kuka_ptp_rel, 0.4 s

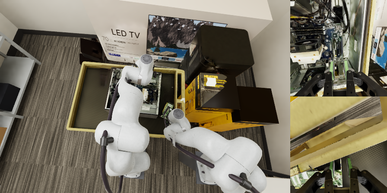R joints 73 19 -23 -145 24 162 142, 315 17 15, 0 0 -100, -92 39 0, 34. L joints 13 13 -20 -115 9 134 -100, 619 248 210, 12 3 -99, 99 -2 12, 27. Camera 146 218 1218, 30 2 -95, 7 -100 0

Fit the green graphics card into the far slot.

R: PTP_REL {A1 0.06, A2 0.01, A3 0.03, A4 -0.03, A5 0.06, A6 0.03, A7 0.02}
R: GRIP(34.5)
L: GRIP(27.0)
